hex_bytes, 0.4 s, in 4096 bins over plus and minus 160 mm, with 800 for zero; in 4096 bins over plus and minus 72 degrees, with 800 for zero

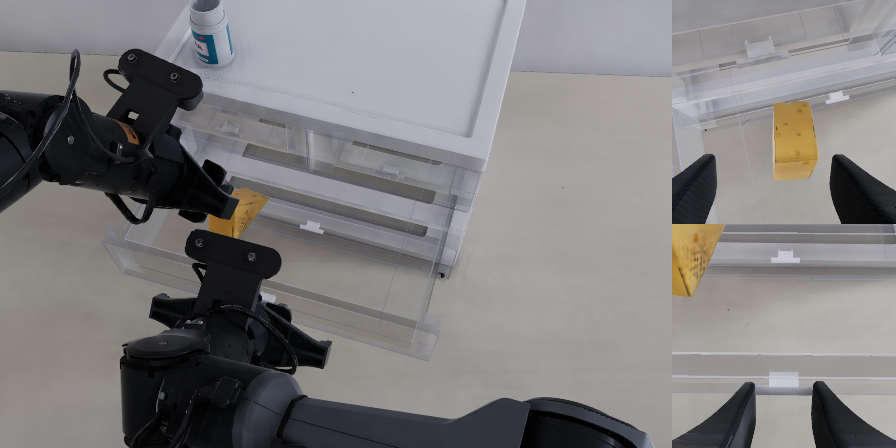R -73 597 274, 19 77 61, 95 1 -30, 29. L -139 525 383, 29 84 45, 85 0 -53, 59. Camera 706, 0 85 53, 100 0 0

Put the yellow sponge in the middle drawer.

A1A7EF9AB800800800D1060C4BE5BB8007FC802638
